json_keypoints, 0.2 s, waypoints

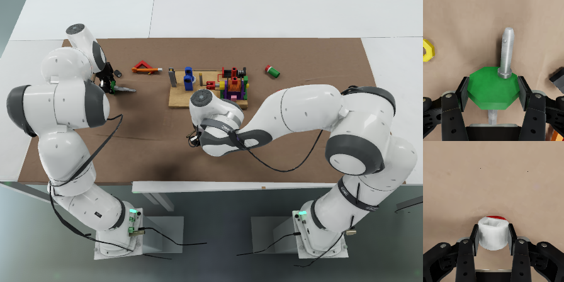R 281 42 32, 0 0 -100, 40 -91 0, 40. L 575 496 37, 0 -3 -100, 100 2 0, 61. Camera -179 1 1049, 42 2 -91, 0 -100 -2
{"right": {"points": [280.6, 42.3, 152.1, 268.9, 69.7, 32.1, 293.2, 14.9, 32.2]}, "left": {"points": [574.9, 499.0, 156.5, 615.4, 496.5, 36.6, 534.6, 495.0, 36.6]}}

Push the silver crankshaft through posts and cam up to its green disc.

{"right": {"points": [283.3, 42.9, 165.9, 279.0, 52.9, 45.9, 287.1, 34.2, 45.8]}, "left": {"points": [574.3, 498.0, 157.8, 594.6, 495.1, 37.9, 554.4, 494.5, 37.8]}}
